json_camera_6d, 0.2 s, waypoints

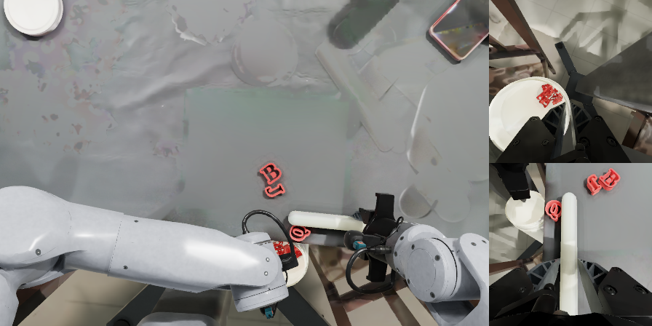R 194 110 799, -27 -11 96, 9 -99 -9, 26. L 31 205 882, 9 21 97, -95 31 2, 5. Camera 819, -5 9 -99
{"right": {"position": [0.194, 0.110, 0.799], "rotation": [-0.958, -0.060, -0.280, 0.088, -0.992, -0.089], "gripper": 0.026}, "left": {"position": [0.031, 0.205, 0.882], "rotation": [0.295, 0.927, -0.231, -0.951, 0.308, 0.021], "gripper": 0.005}}

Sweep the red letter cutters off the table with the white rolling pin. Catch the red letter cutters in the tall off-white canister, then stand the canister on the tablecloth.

{"right": {"position": [0.194, 0.111, 0.799], "rotation": [-0.958, -0.058, -0.282, 0.086, -0.992, -0.089], "gripper": 0.000}, "left": {"position": [0.045, 0.211, 0.882], "rotation": [0.291, 0.927, -0.237, -0.953, 0.304, 0.017], "gripper": 0.000}}
